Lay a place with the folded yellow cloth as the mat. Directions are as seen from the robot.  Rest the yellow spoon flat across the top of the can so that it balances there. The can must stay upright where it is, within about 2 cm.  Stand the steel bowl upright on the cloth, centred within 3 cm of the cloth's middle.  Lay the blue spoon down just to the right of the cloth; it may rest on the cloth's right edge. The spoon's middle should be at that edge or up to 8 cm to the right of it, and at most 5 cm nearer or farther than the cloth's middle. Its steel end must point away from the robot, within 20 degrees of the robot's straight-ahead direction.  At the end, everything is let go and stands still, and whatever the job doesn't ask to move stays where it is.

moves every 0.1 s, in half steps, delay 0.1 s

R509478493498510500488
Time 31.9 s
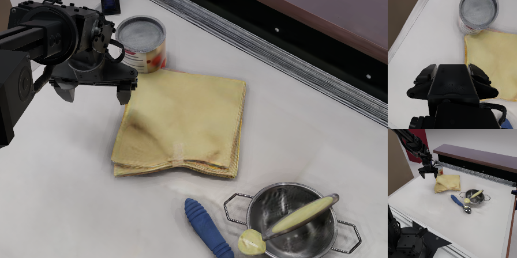C555 R472638362497596529400497502056

R523448487496518499488
R543454474494522499493
R560460466496526499500
R574472460494530499500
R577482454492530499500
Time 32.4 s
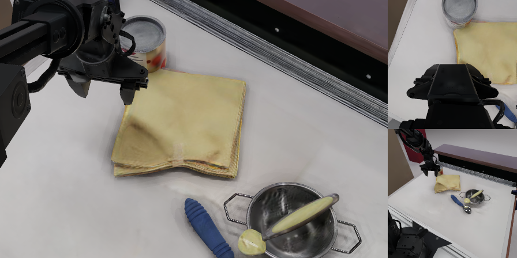C555 R476633358499597525401495516045

R574488450492530499500
R574490450492530499500
R574490448492530501500
R574490448492530501500
R574490448490532501500
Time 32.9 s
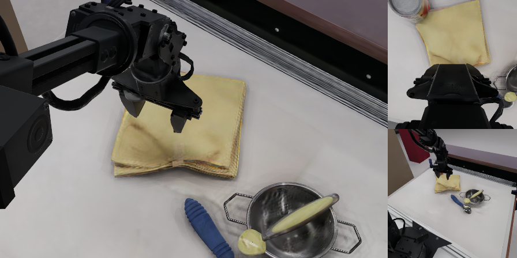C555 R493632348504598518409496541045

R572490446490530501500
R574490448492530501500
R574490448492532503500
R574490448492532503500
R574490450494530503500
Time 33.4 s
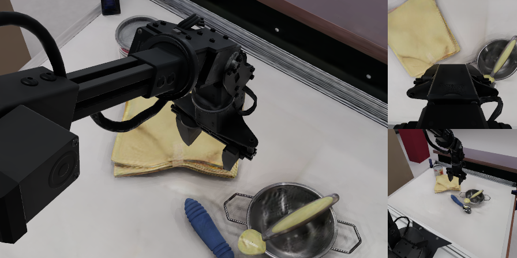C555 R506632337504599510420497560045

R572492448494530503500
R570496447492530503500
R548496464494520503500
R540506469494516503500
R538512469494518503500
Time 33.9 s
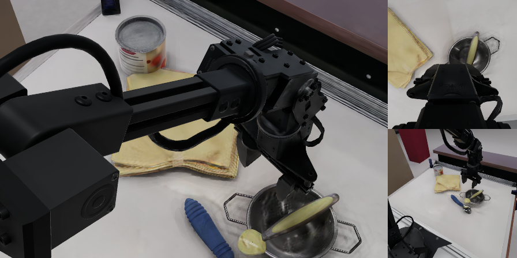C555 R521631328503600506435497576045

R538512469494518503500
R529506472496514502500
R522508479496510501500
R516512484496510501500
R515512488496508501500
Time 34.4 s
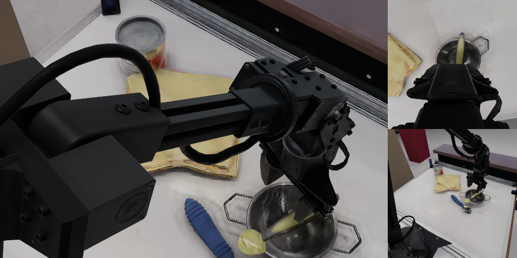C555 R526635324500600503443498582045

R515510488496508501500
R515508488498508500500
R514508486498508500500
R515508488498508500500
R513504490500506500500
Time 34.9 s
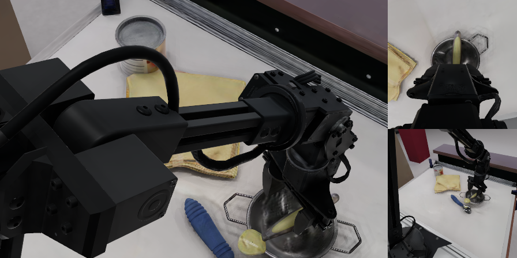C555 R526639323498600500448499585045

R513498492
R511494493
R511494493
R509494495
R509494493
R507494495
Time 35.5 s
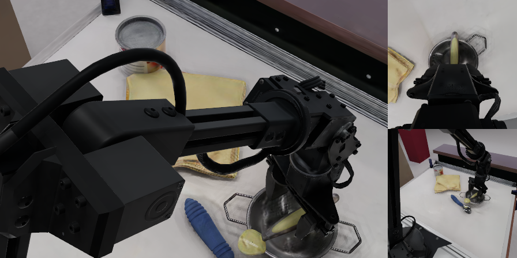C555 R527640322498600500449499586045

R506496497
R502496500
hold
hold
R498510498
R496518499
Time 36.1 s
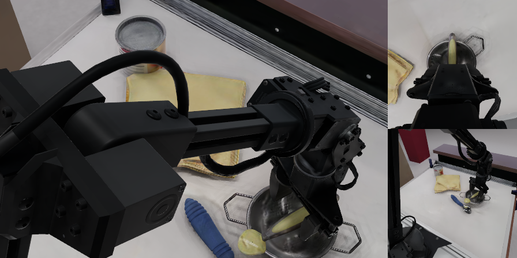C555 R528639322498600501450499586045

R494522497
R494522497
R492518497
R492518497
R494520499
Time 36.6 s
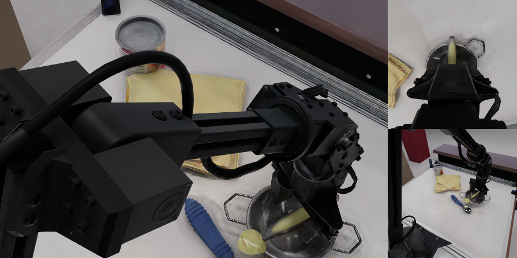C555 R529642322500600502450499586045

R494522497
R494520497
R492514497496500502491
R492508497496500502491
R492508497498500502482
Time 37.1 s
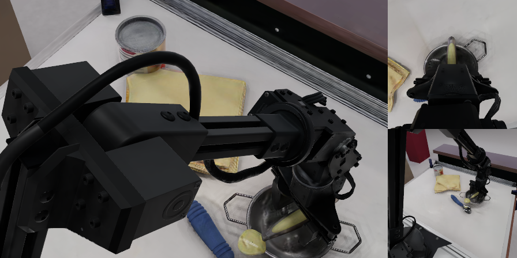C555 R529644322500600501450499587039

R494508497498500502482
R494506497498500502482
R496504499498500500485
R496504499498500500487
R498502498500500500492
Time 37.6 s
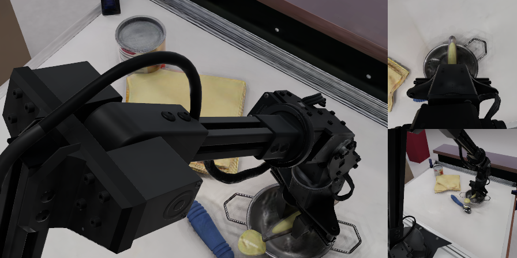C555 R528645322500600501450499587019

R500502498500500500492
R500502498500500500492
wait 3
R498476500
R498452502
R487444522
R477446543
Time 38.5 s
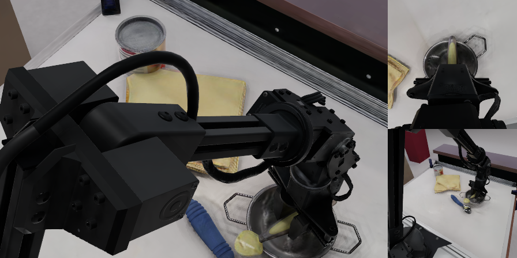C555 R527643321498600500451499587019

R467458561
R463468571501494496490
R461472572501494496490
R459476570504494498490
R459478570
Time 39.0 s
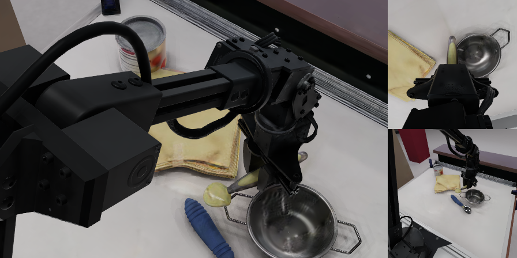C555 R519637332498600499452500588019

R458476568
R457478570
R454482568
R456482568
R456482568
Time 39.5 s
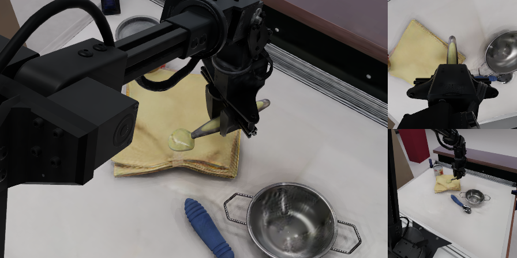C555 R510633347499600501452499587019

R454482568
R454482566
R454482566
R454482566
R454482566
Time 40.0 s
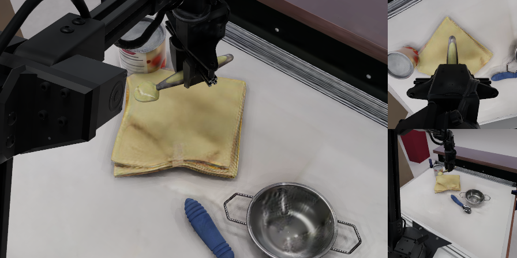C555 R500631362499600501451499587019

R454482564
R454486564
R454486564
R455502560
R460516550
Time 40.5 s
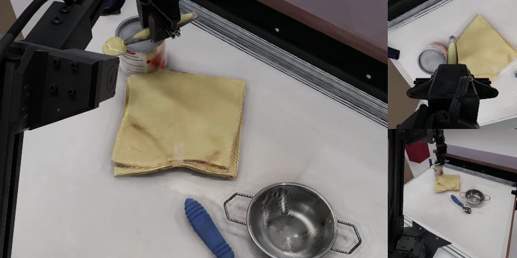C555 R489628379499600501451499587019

R470514532
R484516518
R492518513
R495516511
R495512509
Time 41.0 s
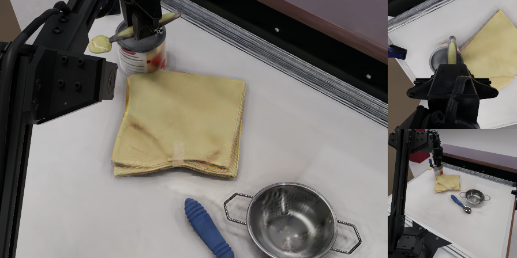C555 R484634384498600499450500586019

R493506509
R493500509
R495500509
R497502506
R497506504
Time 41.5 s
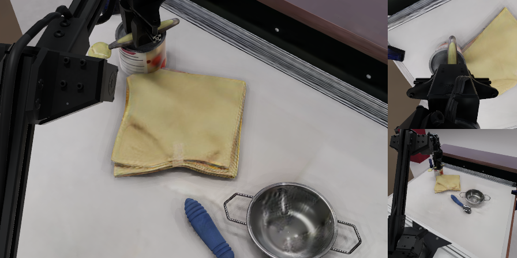C555 R483638384498600499450500586019

R497506504
R497502504
R496500502
R496500502
R496500502
R496500502
R496500502
R496500501
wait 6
R498500500500500500514
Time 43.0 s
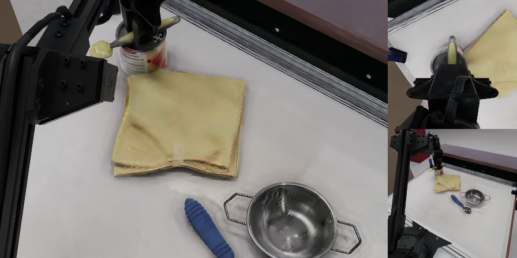C555 R484638385499600501450499587019

R498500500500500500510
R498500500500500500506
R502496502
R506494501
R504496499
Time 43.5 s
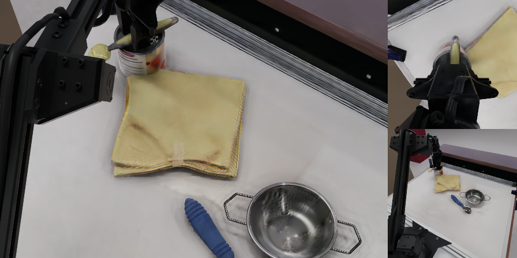C555 R482639385499600500449500586028

R502472500
R504446499500502500500
R514436486496504499500
R525434475495504495500
R537450461495504493508
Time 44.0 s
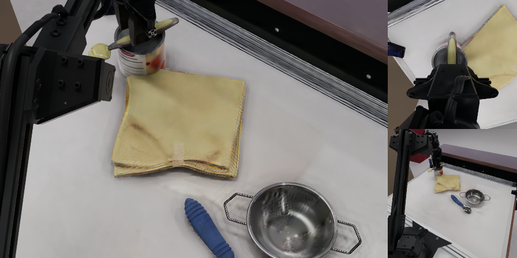C555 R482636384498600496449503586028

R550466449495506495508
R557484440493506495505
R559490438493504495500
R555488440493504495500
R555488442495504495500
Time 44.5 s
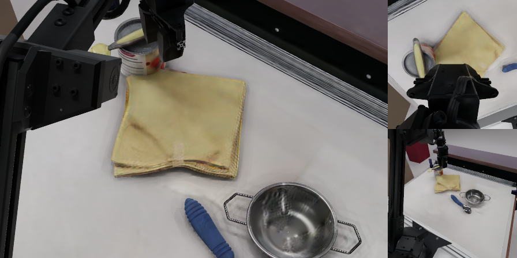C555 R492630372503599488453512588036

R555490442495504493500
R555490439493506495500
R553490441493504495500
R555492439493504495500
R553494439493506495500
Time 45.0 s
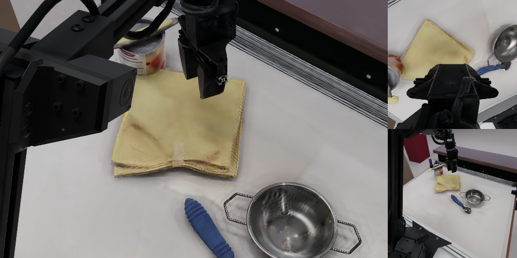C555 R504630358506598480457520588036

R553496439493506495500
R551502441493504495500
R549508441493504495500
R531504462
R524512471498502496500
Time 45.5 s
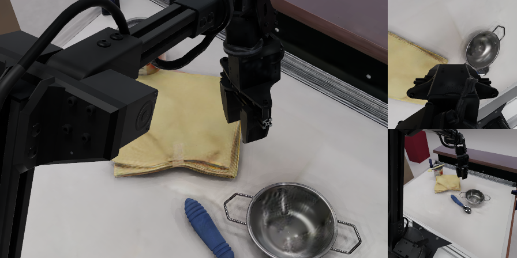C555 R516632343509596472462529588036

R524518471
R520520471498502498500
R517514476
R512514484498500498500
R508514487
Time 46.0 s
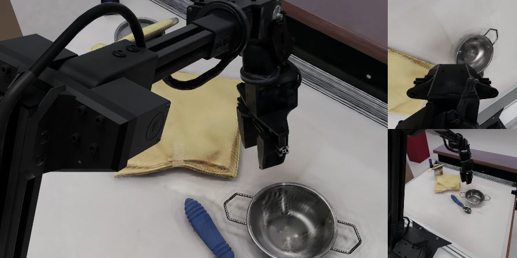C555 R520636338511595471464531588036

R509514489498500498500
R509514489
R507516489496502501500
R506516487
R506514487
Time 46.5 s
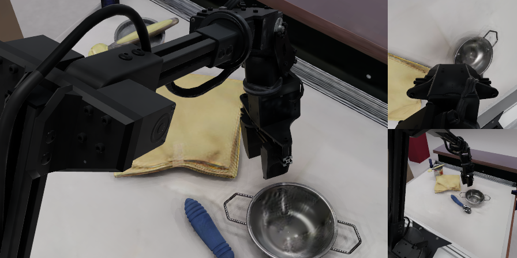C555 R521638336512595470463532587036

R507510491
R505506493
R505504493
R503502496
R503502496
R503502496
R503502496
R504500498
